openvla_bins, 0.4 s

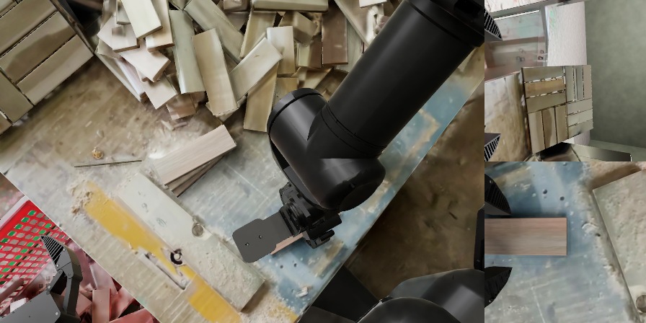R 101 98 791, 0 24 97, -49 -84 21, 59. L -325 124 639, -53 -72 45, 83 -54 13, 94. Camera 825, 0 -25 -97

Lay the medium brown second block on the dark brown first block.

121 121 121 128 128 128 163 128 128 128 128 128 128 255
